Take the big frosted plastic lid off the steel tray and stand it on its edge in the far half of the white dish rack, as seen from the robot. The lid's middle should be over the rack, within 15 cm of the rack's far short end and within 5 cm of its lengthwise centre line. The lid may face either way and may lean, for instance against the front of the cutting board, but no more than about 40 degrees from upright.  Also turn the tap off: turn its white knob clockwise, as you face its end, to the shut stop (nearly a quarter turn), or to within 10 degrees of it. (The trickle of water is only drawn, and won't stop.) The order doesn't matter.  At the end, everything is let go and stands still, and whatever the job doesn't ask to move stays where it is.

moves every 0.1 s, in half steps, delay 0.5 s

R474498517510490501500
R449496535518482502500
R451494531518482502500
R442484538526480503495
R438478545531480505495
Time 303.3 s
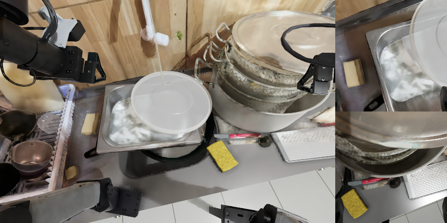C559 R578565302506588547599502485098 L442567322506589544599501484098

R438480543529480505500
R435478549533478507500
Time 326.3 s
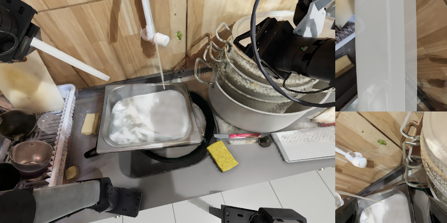C559 R543558328463542583576565501069 L420543327466574559549461578012

L408510501478466542490
L404512508481466546490
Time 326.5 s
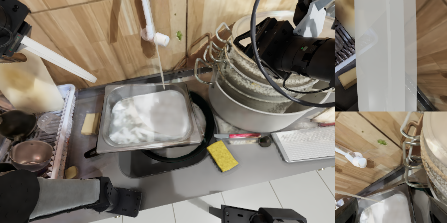C559 R543558328463542583576565501069 L413543328455573551545470584012

L410518507482466542490
L409534515478466542490
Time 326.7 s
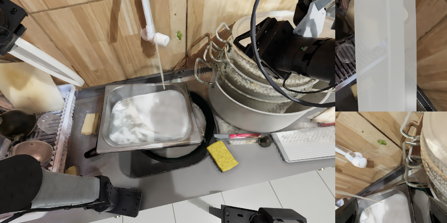C559 R543558328463542583576565501069 L405545329444572542541480589012

L411538519480466542490
L413536517482466542490
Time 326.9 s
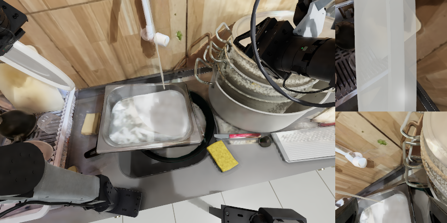C559 R543558328463542583576565501069 L401546330438569536537485592012

L413540519482466542490
L415546519482466544490
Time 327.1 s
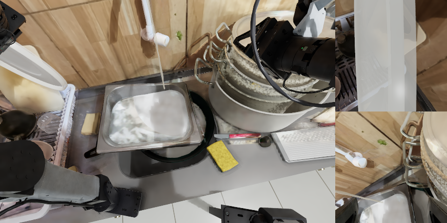C559 R543558328463542583576565501069 L395547332431565531533490594012

L421548516484466542490
L427556517486468542490
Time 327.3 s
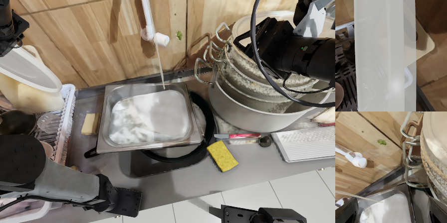C559 R543558328463542583576565501069 L391551334425561526529495595012

L435554517490470537490
L443550514492472535490
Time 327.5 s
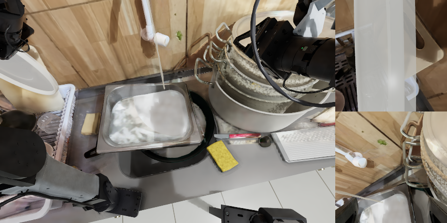C559 R543558328463542583576565501069 L387554336422558522526499597012

L454534507493476529490
L464530502494480525490
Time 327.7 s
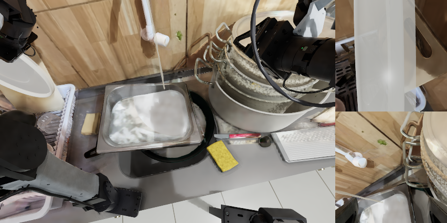C559 R543558328463542583576565501069 L380559339415552514519506598012

L472528497494482523490
L476530496494482521490
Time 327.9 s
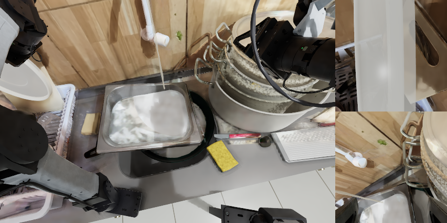C559 R543558328463542583576565501069 L376564341412546508514509599012

L478532496494484517490
L479532494493484515490
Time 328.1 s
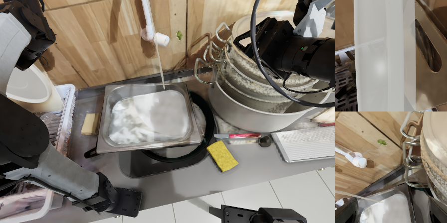C559 R543558328463542583576565501069 L373568343409542504510511599012

L481532492493484513490
L483532492493486513490
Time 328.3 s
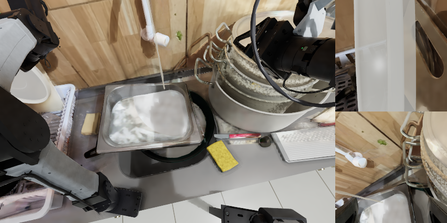C559 R543558328463542583576565501069 L372569343408539503509511599012

L483534492491486513490
L485534491491486511490
